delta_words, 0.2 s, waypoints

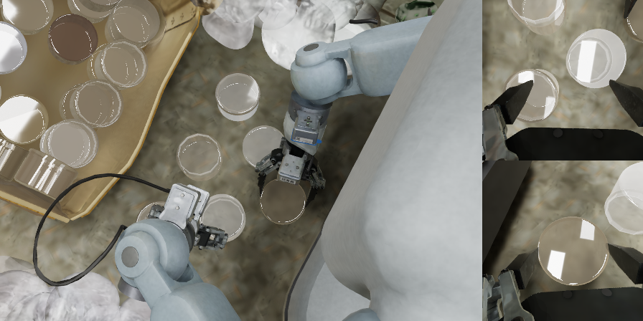R 86 1037 159, -16 77 -62, -97 1 26, 92. L -87 980 110, 10 96 26, 93 0 -37, 100. Camera 1067, 0 97 23, 100 0 0

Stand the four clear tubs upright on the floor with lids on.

R left 15 up 34 away 7 cw 5 close 20 L right 24 up 10 away 9 tipnear 1 cw 3 tipleft 1 open 1
